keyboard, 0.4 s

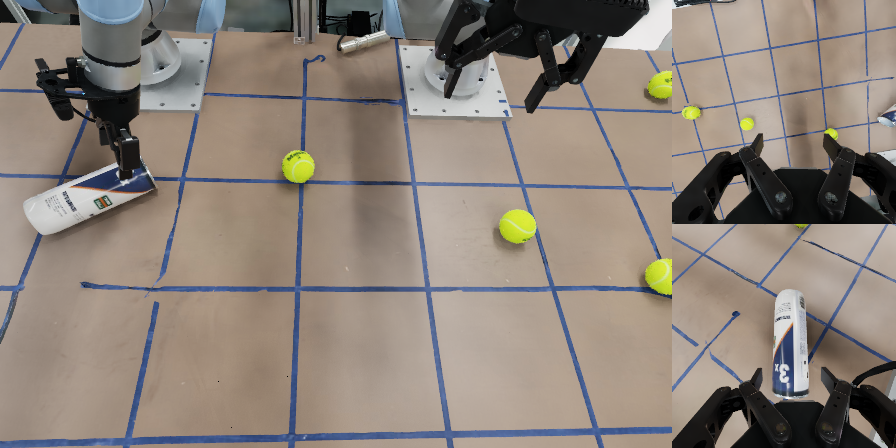R -363 606 463, -29 93 -21, -58 1 82, 88. L 189 317 345, -5 99 -9, -99 -4 14, 88. Camera 701, 5 87 50, 100 -6 0

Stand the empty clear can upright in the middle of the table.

R> f1 w3 k1 j1 x1
